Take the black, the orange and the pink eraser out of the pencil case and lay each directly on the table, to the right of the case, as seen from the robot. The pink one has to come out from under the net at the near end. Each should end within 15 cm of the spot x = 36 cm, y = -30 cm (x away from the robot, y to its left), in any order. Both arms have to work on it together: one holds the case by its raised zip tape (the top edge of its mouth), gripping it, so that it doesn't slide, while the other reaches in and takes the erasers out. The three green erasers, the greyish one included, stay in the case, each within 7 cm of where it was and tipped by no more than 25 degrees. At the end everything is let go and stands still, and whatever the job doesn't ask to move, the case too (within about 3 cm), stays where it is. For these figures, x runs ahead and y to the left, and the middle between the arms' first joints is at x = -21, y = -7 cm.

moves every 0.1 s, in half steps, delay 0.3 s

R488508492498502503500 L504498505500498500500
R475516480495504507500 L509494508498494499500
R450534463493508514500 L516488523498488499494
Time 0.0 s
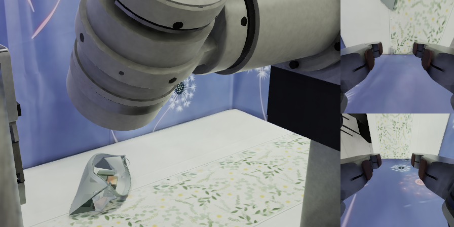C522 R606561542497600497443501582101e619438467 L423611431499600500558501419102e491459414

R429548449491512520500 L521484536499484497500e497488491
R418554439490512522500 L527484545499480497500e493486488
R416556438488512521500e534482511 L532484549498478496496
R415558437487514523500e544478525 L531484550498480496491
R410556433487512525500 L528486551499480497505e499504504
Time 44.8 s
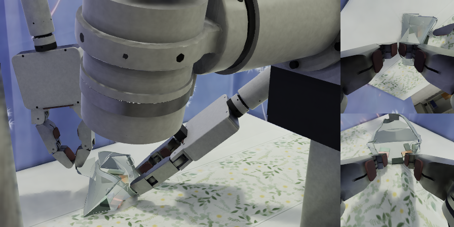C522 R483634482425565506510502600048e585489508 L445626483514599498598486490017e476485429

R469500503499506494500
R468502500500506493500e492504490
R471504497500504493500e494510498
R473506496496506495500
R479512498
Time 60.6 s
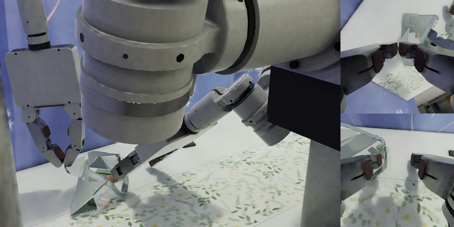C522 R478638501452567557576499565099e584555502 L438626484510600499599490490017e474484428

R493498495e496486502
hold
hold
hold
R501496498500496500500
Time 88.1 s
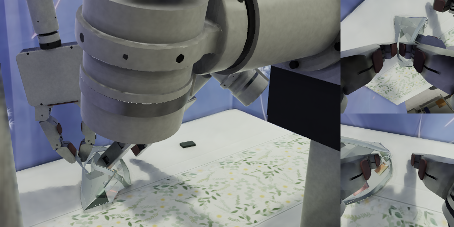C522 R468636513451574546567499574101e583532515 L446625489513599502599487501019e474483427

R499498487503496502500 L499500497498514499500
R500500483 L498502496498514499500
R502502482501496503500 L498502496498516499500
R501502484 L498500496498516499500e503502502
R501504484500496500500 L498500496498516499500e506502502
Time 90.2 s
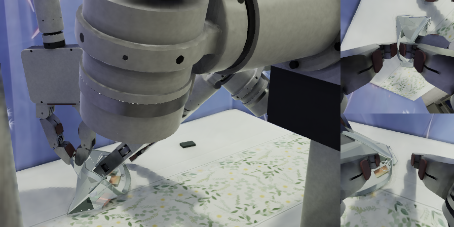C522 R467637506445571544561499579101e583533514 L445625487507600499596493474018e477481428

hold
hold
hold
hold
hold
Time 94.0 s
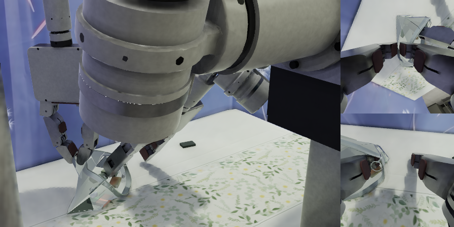C522 R474637509456574550575500566101e580534509 L446625487504600499596496473019e486482429

R500500490
R500500486500498500500
R501500484500496500500
R503500485500494500500
R503500485501492498500
R503500485501490498500
R503500488500492500500
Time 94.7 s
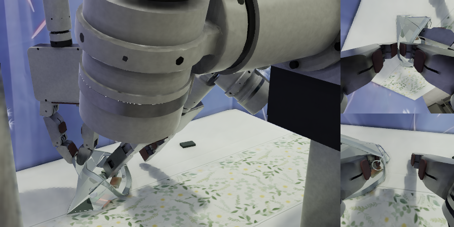C522 R474637507455574550575500567101e580534509 L446625486504600499596496473019e486482429

R503500492500494500500
hold
hold
hold
hold
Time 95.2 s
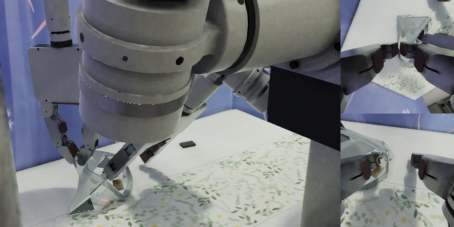C522 R474636504453574547571500570101e581533511 L446625486504600499596496473019e486482429

R499496502503496499500
R497492505
R495492511500492500500
R493492517498490499500
R496496524499488497500
R496498524501488498500
R497502525500486500500
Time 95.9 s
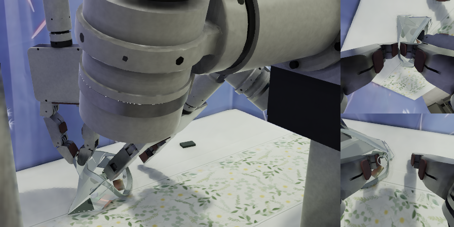C522 R474636504451575545568500574101e582532514 L446625486504600499596496473019e486482429

R501508523500484500500e527478542
R504508519500490500500e518480527
R504506512503494499500
R501504506
hold
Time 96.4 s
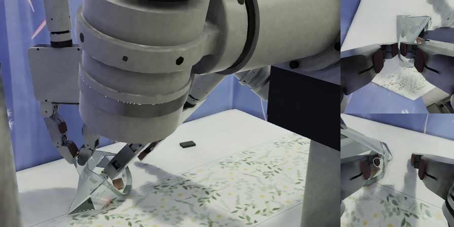C522 R473637508446576537558501582101e588529523 L446625486504600499597496474019e486482429

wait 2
R504500498500502500500
R505500496500508500500
R507500493501514498500
R507498490501518498500
R506498485500520500500
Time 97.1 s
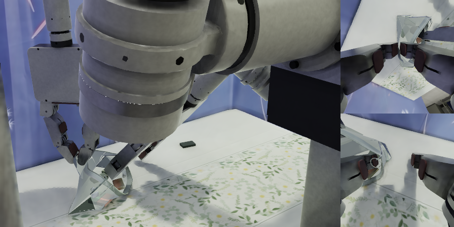C522 R473637509446575538558500581101e588528523 L446625487504600499597496474019e486482429

R507500483498518499500
R508502481498514499500
R508500481498512499500
R506500480
R504500481
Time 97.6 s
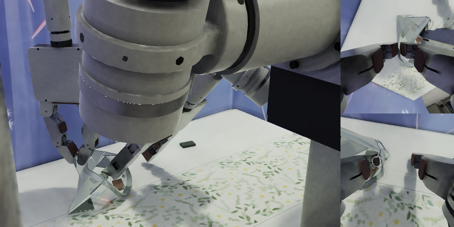C522 R476637507455576547571499571101e582530514 L446625486504600499597496474019e486482429

R505500482500496500500
R505500482500492500500
R503498488500494500500
R503500492500496500500
R501500496
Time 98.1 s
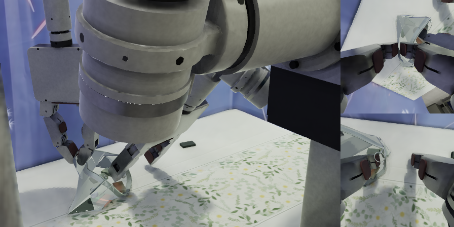C522 R478637503457577547573499568101e580531510 L446625486504600499596496474019e486482429

hold
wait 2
R496498502502496501500
R489498505500494500500
R483500508500490500500
R477498509500488500500
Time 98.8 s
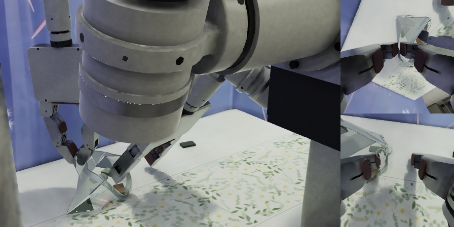C522 R478637501455577546571500570101e580531511 L446625486504600499596496473019e486482429

R475500505500486500500
R475500497502484501500
R482500490502484501500
R487500484500484500500
R499500487500488500500
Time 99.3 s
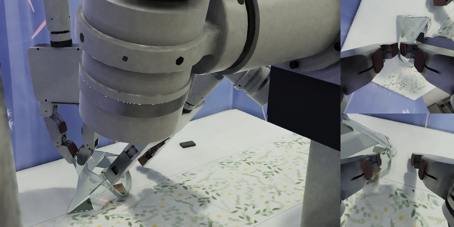C522 R473638501451577541563499578101e582530515 L446625486504600499596496473019e486482429

R507500493500492500500
R512500496
R514500500
R517500500500504500500
R519500501
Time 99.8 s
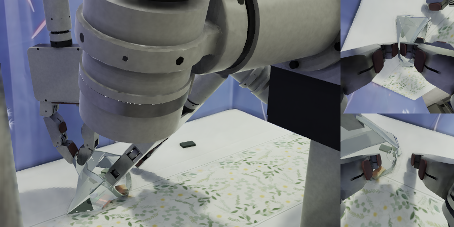C522 R472638498446577535554499584101e585529518 L446625486504600499596496473019e486482429

R520500499
R521500497499502502500
R516500501
R512500501
R504500501
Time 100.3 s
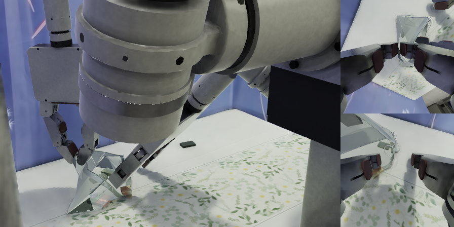C522 R476638498446577536555499584101e585529520 L446625486504600499596496473019e486482429

hold
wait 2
R506498499
R510498500
R516500499
R521498497
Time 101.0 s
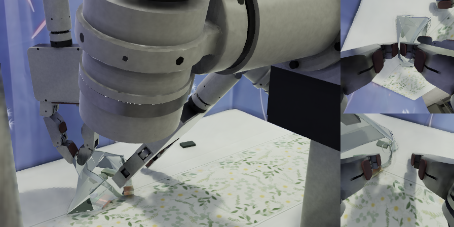C522 R478638498446576536556500583101e586529521 L446625486504600499596496474019e486482429

R524500497
R523502499
R523502499
R523502499
R518504498
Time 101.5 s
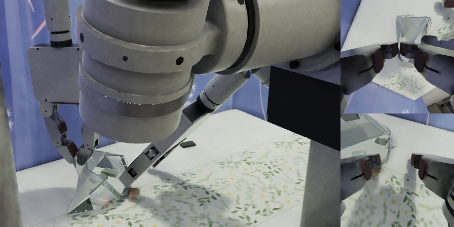C522 R483637497446576536556500583101e588528523 L446625486504600499596496474019e486482429

R513502499
R504492498501500503500e503512502
R498482499503500507500e505512503
R494486484503498509491
R493492468502498511491
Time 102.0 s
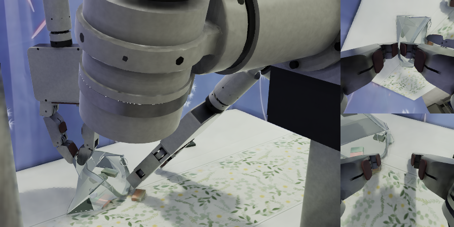C522 R487637497446576536556500583101e589529524 L446625486504600499596496474019e486482429

R494500459504496512493
R493504454504494512489
R493506454503494509494e494548477
R492504456505496511490e495554475
R495506458502496511496
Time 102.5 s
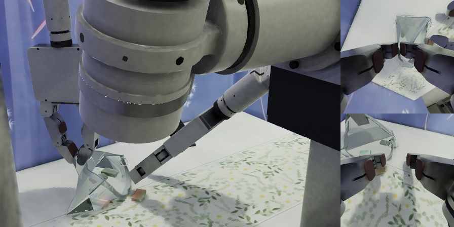C522 R486634492438569538554502584079e588533522 L446625486504600499596496474019e486482429

R496504463502496508492
R496502478
R497502483501500503500e507534493
R497500493e510532500
R502504494
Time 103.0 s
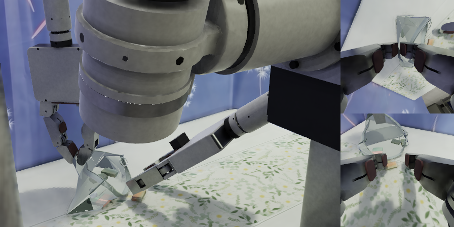C522 R484635481431563537550504587065e587542516 L446625486504600499596496474019e486482429

hold
hold
hold
hold
hold
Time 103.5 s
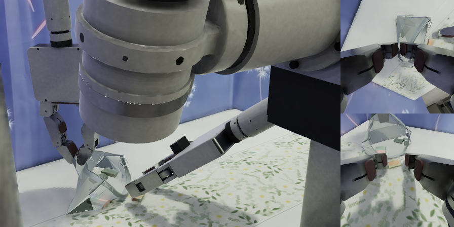C522 R484636479431562536549504587065e587547515 L446625486504600499596496474019e486482429

hold
hold
hold
hold
hold
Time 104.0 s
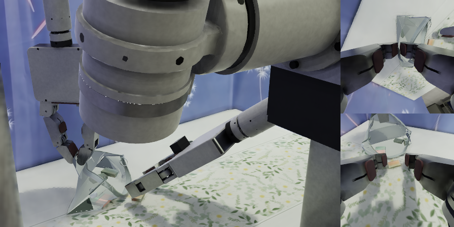C522 R484636479431562536549504587065e587547515 L446625486504600499596496474019e486482429

hold
hold
hold
hold
hold
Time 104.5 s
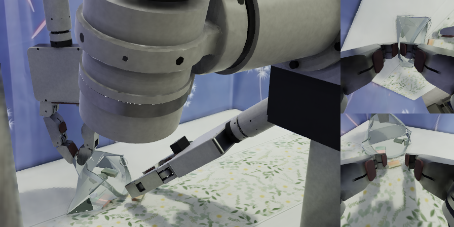C522 R484636479431562536549504587065e587547515 L446625486504600499596496474019e486482429

hold
hold
hold
hold
hold
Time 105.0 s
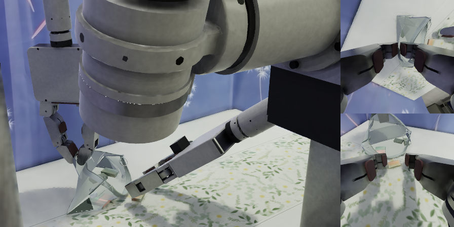C522 R484636479431562536549504587065e587547515 L446625486504600499597496474019e486482429

hold
hold
hold
hold
hold
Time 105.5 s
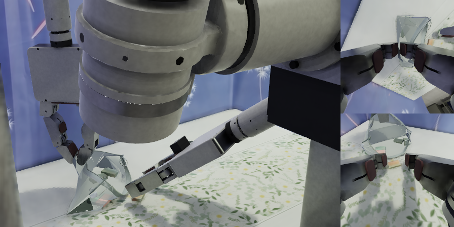C522 R484636479431562536549504587065e587547515 L445625486504600499597496474019e486482429

hold
hold
hold
hold
hold
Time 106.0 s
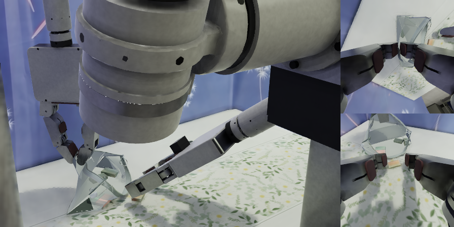C522 R484636479431562536549504587066e587547515 L445625486504600499597496474019e486482429

hold
hold
hold
hold
hold
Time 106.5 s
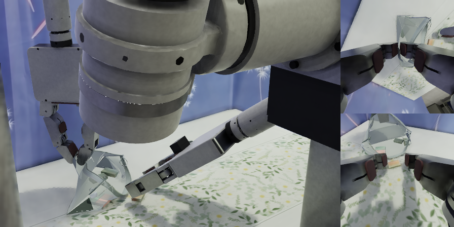C522 R484636479431562536549504587065e587547515 L445625486504600499597496474019e486482429

hold
hold
hold
hold
hold
